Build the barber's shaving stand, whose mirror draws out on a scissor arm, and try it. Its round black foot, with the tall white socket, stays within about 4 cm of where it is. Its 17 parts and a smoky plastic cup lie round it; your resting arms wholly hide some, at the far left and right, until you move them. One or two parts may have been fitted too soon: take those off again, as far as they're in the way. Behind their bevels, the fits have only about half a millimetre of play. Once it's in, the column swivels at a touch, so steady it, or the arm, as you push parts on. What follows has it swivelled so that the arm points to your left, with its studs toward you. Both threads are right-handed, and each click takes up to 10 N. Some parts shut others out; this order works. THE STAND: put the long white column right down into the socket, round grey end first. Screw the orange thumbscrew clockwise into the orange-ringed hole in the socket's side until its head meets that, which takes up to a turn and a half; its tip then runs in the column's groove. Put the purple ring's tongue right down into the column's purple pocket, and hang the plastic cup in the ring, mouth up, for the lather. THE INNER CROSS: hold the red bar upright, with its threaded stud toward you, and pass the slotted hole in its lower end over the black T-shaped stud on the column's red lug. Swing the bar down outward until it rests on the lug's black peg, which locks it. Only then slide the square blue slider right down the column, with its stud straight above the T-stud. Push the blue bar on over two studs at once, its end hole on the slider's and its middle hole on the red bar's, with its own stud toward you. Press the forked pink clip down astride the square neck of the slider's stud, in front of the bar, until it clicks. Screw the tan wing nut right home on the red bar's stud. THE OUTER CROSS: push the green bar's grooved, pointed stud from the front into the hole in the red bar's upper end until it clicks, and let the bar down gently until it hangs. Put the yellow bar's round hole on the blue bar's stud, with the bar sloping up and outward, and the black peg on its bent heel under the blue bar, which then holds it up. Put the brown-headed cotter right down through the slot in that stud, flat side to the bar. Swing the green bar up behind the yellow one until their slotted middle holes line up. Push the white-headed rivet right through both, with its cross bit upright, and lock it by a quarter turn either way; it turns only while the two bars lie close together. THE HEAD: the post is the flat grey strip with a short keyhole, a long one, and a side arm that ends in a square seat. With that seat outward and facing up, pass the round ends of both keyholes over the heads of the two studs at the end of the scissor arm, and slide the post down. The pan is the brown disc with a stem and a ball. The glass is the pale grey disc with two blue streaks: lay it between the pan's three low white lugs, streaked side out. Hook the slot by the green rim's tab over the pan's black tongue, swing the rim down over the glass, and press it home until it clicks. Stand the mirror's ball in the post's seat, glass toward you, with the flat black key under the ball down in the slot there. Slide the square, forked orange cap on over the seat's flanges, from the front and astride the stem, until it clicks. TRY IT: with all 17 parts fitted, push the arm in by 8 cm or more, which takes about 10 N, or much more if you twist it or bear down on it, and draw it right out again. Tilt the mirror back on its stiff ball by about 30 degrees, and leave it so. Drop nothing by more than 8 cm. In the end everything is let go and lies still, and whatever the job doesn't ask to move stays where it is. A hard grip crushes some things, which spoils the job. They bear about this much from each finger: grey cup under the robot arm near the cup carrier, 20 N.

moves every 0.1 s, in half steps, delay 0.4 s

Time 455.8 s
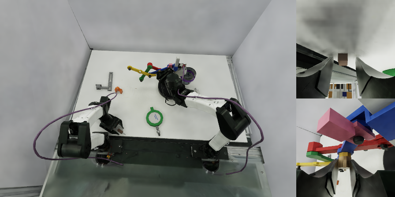C562 R515682397478523595570572499022 L455731321522597488552499586034

L500500500500502500486
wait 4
R500500500500500500525 L500482500
R500500500500500500524 L500464500
R502498496500500500523 L502434502
R501480490 L502408508504500502490
R503466484506500506500 L516410529516506507490
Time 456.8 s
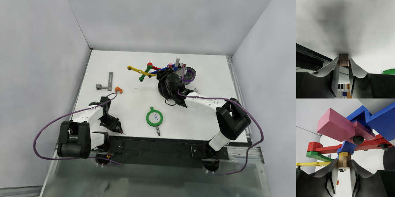C562 R515682397478523595570572499022 L455731321522597488552499586015

R507464476506500506500 L526424537525512515490
R522462457506500506500 L535442546529516522490
R537458442506500506500 L532450562536512526490
R557460441508498506500 L530452578542508528490
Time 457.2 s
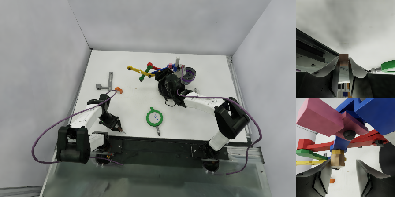C562 R515686396478526594571570497045 L455723323522597490553497585015

R569462450508498506500 L529454589548506527490
R576464462508498506500 L529454595550506527490
R582466469510498505500 L532450600553508525490
R567468486510500505500 L532446604557508525490
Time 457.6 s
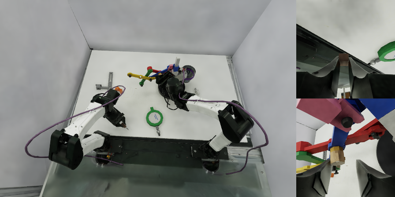C562 R516687391476527593572570498046 L462715326516599499565490576015

R550468501510504503500 L534444606559510525490
R533468514510508503500 L534442608559510523490
R527468519510510501500 L536440610561512523490
R527468519510512501500 L536438610561512523490
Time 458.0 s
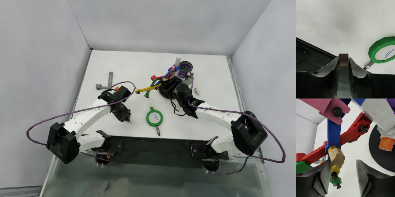C562 R525686380470527591570571502046 L468710335504598517575486565015

R527468519510512501500 L538434608563516523490
R527468519510512503500 L540430608563518523490
R525468517508512504500 L540426610563518523490
R525470517508512504500 L542424610563518523490
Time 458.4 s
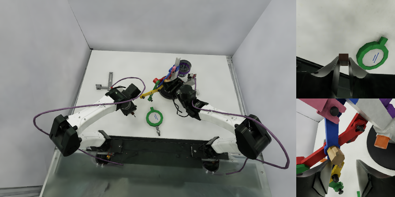C562 R527686379468527591570571504046 L474705345497593537582482554015

R525470517508512504500 L544420610565518522490
R525472517508512504500 L546418610565520522490
R525470517508512504500 L548412609567520522490
R525472517508512504500 L550408609567520520490
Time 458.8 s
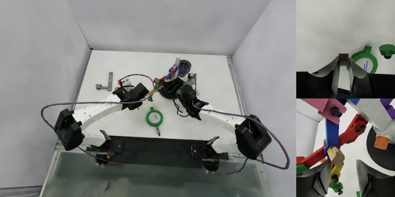C562 R527686379468527591570571504046 L481700355493582556590481539015

R523472517508512504500 L552402609567520518490
R523472517508512504500 L552402603565518516490
R523472517508512504500 L554404599563518515490
R523472517508512504500 L547412586557514513490
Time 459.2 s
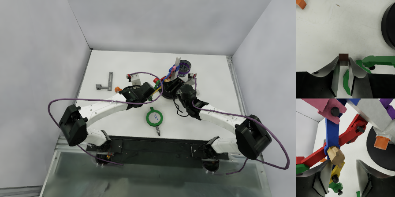C562 R527686379468527591571571504046 L486696366493568573596486523015

R521472515508512504500 L540422574551512511490
R521474515508512504500 L534430564547510509490
R519474515508510504500 L529438556543508510490
R519474515508510506500 L521450557537504508490
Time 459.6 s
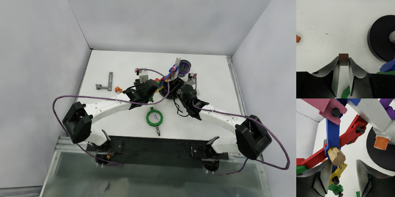C562 R527686379468527591571571504046 L493689378497549587599492508015

R519474515508510506500 L513464555528500506490
R519474515508510506500 L505478552520498507490
R517474515508510506500 L501490546512496507490
R517476515508510506500 L500492544510496501490
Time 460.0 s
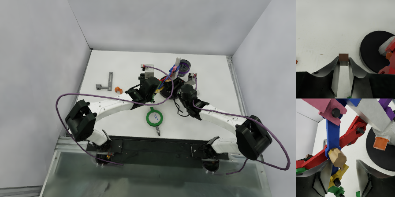C562 R528686379468527591571570504046 L499681385504533594600496497015

R517476515508510506500 L506484540510498495490
R517476515508510506500 L508468536512500491490
R517476515506510506500 L508464538512498491490
R517476515506510506500 L506464544512498491490
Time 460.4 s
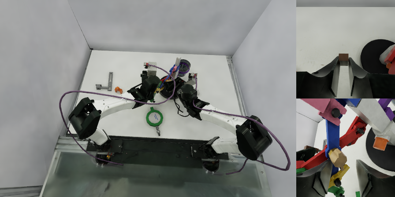C562 R528685379468527591571570504046 L500681390503527596600502496015

R517476515506510506500 L506466542512496491490
R515478513506510506500 L504468540511496489490
R515478513506510504500 L504470538511494489490
R513478511506510504500 L502470536511494489490
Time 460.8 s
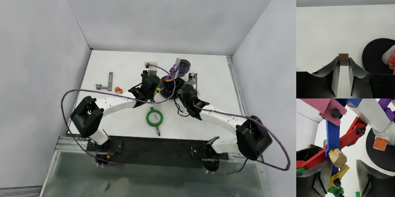C562 R528685379468527591571570504046 L500682391504527596600504495015

R513478511506510504500 L502470536511494489490
R513478511506510504500 L502470536511494489490
R513478511506510504500 L502470536511494489490
R513480511506510504500 L502470536511494489490
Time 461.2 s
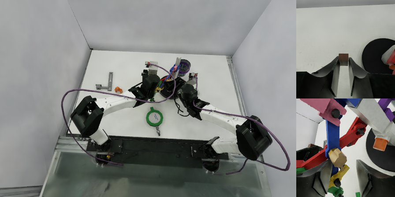C562 R528685379468526591571570504046 L501681392504527596600504494016

R513480511506510504500 L502470536511494489490
R509484510504506504500 L502476528510494491490
R506490506502504502500 L499482520508496494490
R502496504502502500500 L498494508504498498490
R500502500500500500500 L496504496500500500490
L492506492
L485510491
L482504493
L482490495506496496490
L482478495508496492490
L480470495509496489490
L480468493511496489490
L482466495511496489490
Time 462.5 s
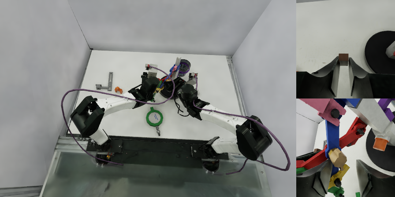C562 R528685379468526591571570504046 L499687390505531595599508492016

L482466497511496489490
L484464499513496487490
L484464497513496487490
L484464497513496487490
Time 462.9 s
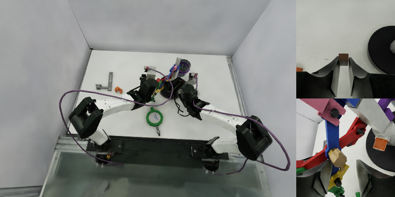C562 R528685379468526591571570504046 L497689388504533594599509492016

L486464499513496485490
L486464499513496485490
L486464499513496485490
L486464499513496487490
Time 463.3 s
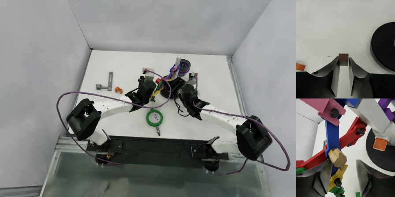C562 R528685379468526591571570504046 L494691386504533594599510492016

L484466497513496487490
L484466497513496487490
L484468497513496485490
L486466499515496485490
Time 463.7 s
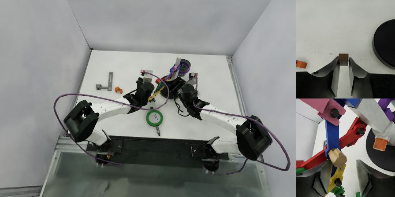C562 R528685379468526591571570504046 L492692384504533594599510492016

L488466501515496485490
L488466501513496487490
L488464501513496487490
L492462504513496487490
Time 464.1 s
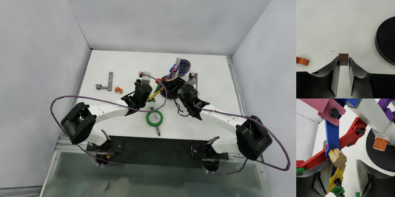C562 R528685379468526591571570504046 L490693382504533594599510492016

L494464506513496487490
L498462508513496487490
L498464508513496487490
L499464510513496487490
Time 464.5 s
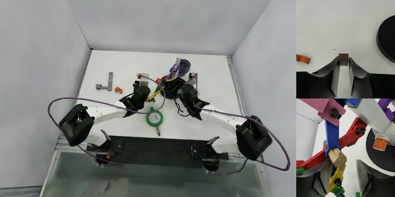C562 R528685379468526591571570504046 L488694380505533594599509492016

L499464510513496487490
L499464510511496489490
L498474508508496494490
L496486504504496498490
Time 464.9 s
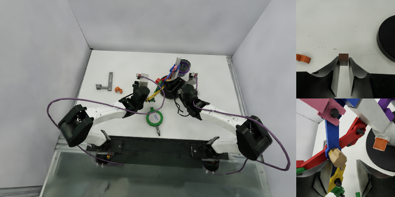C562 R528685379468526591571570504046 L488694380505532595599509492016

L496496502
L496498502
hold
hold
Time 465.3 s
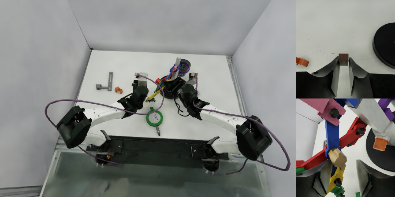C562 R528685379468526591571570504046 L488689381506528596600504492016

hold
hold
hold
R502498498500500500512 L490496501
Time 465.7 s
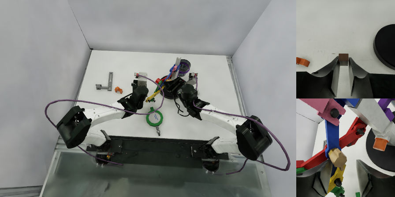C562 R528685379468526591571570504046 L488689381505527596600504494016

R502496494500500500512 L480492501
R501494490500500500509 L462486500
R497488484 L448482501
R495488484 L431484490498504500490
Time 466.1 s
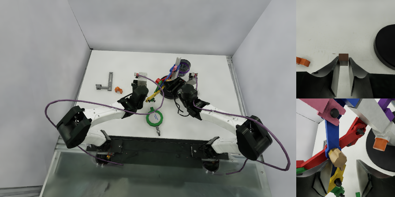C562 R528685379468526591571570504047 L488689381505527596600504494016

R493488486 L425492480496506502490
R493488486 L420500466494508504490
R493488484 L424498462494508504490
R495488484504496502500 L436506462494508506490
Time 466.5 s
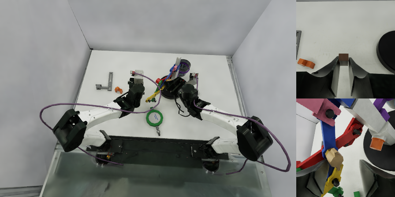C562 R530686379470528591572570502058 L482684382503524597600502497016

R497490480504496502500 L440510463492508506490
R497490480504494504500 L444516465490508509490
R497490478502494504500 L448520469488508509490
R493488480502492504500 L462524472488510507490
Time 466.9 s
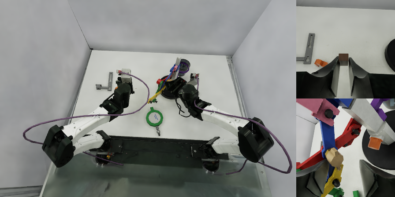C562 R531686379471528591572569501058 L468677379501520598600498500016

R497490474502492504500 L487534481488510507490
R500490470502492504500 L503544488486512509490
R502492468502490504500 L512548493486510509490
R496490468502490504500 L510542495488510507490
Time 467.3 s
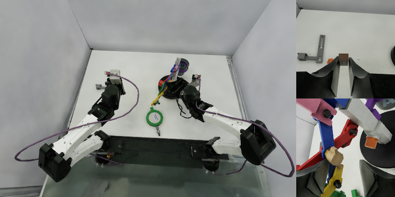C562 R533686377472528592572569501058 L458671375499517599600498501016

R490496468502486502500 L510538497488508505490
R482504465498484502500 L510536497490508505490
R478510463496480500500 L508530498490506505490
R478510463496480500500 L504520498494504502490
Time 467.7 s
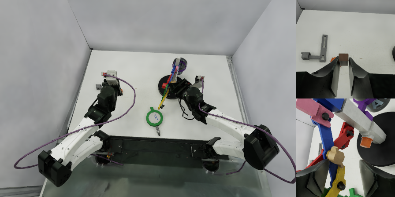C562 R537684376475527593572569499058 L455671373500517599600498500016

R476510465496480500500 L502508500
R470514468496478500500
R464514472496478500500
R462514474496478500500
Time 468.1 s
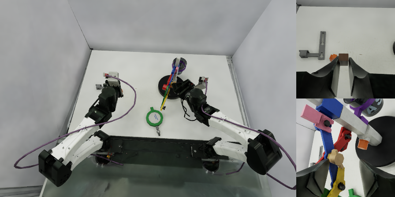C562 R540683374477525594571570499058 L457675373503521598600500497016

R461512474496478500500 L498496500
R461510474496478500500
R461508476496478500500
R465506478498480500500
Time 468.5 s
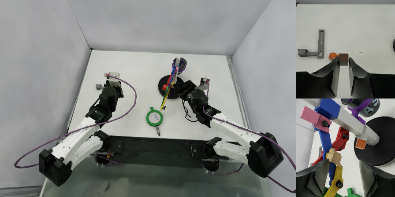C562 R542683373478525594571570498058 L457676373504522597600500496016

R473502483498484500500
R483500489498490500500
R494498496
R498496500
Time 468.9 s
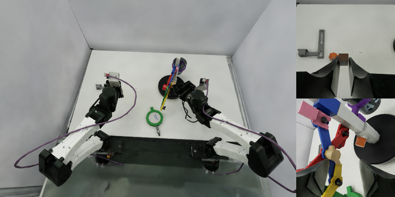C562 R541684372475526593572570500058 L457676373504522597600500496016

R500494502
R500494502
R500494504
R500494504
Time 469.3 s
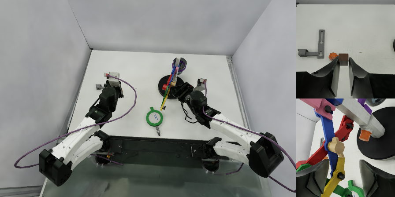C562 R538685370470527591572570503058 L457676373504522597600500496016

R500494504
R500494504
R500494502
R500494502
R500494502
R500494502
R500494502
R500494502
R500494502
R500494502
R508494498
R516496493
R527498488
R537506482500498500500
R537508488496488500480
R530512494494476498480
R514514501490464499485
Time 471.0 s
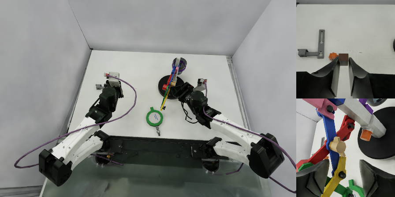C562 R538683369469526591571570504058 L457676373504522597600500496016

R498508502492456500500
R486494503494450506500
R480482505498446508500
R478480507501444512500
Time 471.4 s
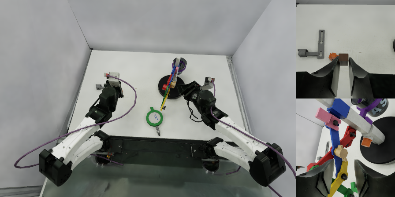C562 R544678370467521592568573508039 L457676373504522597600500496016

R478478507503442512500
R478478509505440516500
R482474509507438516500
R484478509509436518500
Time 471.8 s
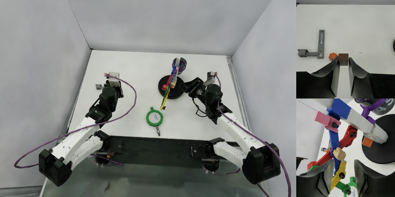C562 R546677373452523584564575516038 L457676373504522597600500496016

R486482509511436517500
R488492507511436519500
R490496503511440517500
R494496496511450515500
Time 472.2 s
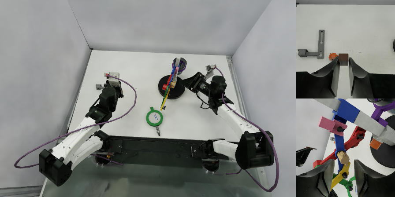C562 R546676376435521573555579526038 L457676373504522597600500496016

R496496492509458514500
R499496490509464512500
R502502496505468512500
R506510500503470510500
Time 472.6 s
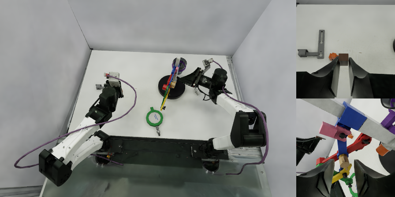C562 R545676381416513552538583540038 L457676373504522597600500496016

R508512500501474510500
R508508496500480506500
R508502492500486504500
R508498492498492502500
